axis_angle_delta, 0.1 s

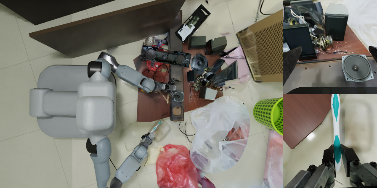R 329 -259 156, 28 25 -93, 77 -63 6, 12. L 555 115 259, 87 -6 -49, -7 -100 0, 101. Camera 203 107 2017, 3 -2 -100, 100 1 3

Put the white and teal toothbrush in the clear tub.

right position: -2.9 -2.1 -0.2; rotation: 0.23 -0.11 -0.97 6.0; gripper: 0.0
left position: 0.1 -1.3 -1.3; rotation: -0.01 0.95 0.32 1.9
